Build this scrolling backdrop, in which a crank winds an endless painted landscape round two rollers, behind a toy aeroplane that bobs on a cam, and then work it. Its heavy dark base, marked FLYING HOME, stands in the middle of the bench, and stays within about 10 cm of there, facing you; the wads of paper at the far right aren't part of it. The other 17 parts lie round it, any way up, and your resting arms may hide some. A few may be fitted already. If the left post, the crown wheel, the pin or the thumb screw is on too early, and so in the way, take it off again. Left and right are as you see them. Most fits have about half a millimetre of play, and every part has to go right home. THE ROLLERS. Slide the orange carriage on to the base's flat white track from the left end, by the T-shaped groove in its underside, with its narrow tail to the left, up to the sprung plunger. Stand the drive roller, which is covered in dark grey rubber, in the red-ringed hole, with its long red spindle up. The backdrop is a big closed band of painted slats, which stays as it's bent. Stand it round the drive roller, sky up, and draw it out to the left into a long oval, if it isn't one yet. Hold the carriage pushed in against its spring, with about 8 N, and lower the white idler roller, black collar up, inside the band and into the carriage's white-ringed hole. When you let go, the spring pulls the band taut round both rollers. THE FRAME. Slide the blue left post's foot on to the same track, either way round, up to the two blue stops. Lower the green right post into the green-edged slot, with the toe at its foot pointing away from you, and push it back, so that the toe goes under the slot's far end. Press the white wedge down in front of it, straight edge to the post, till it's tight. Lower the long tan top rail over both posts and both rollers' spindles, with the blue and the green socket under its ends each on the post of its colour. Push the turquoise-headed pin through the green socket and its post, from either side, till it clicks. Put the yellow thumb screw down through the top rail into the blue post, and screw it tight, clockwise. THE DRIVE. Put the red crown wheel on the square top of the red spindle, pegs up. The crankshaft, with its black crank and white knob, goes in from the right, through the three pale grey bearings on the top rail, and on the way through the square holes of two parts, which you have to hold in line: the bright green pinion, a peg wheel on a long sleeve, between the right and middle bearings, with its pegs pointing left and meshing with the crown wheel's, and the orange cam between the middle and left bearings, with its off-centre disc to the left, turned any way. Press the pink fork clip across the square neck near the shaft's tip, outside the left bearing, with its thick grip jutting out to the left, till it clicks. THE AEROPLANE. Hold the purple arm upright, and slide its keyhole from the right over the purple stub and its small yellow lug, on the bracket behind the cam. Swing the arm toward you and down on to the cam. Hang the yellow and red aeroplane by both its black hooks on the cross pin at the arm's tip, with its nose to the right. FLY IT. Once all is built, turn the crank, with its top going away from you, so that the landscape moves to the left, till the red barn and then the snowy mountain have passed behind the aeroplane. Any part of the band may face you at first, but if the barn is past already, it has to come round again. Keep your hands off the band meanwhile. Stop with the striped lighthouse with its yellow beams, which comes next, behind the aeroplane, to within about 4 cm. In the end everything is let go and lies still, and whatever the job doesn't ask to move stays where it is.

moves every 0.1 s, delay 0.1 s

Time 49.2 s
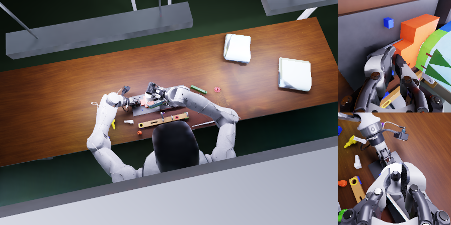C577 R465792350418550526530500595015e586786305 L446850350565574516572433518000e401776266

L515498501
L516498501
L514499501
L511499500
L509498500
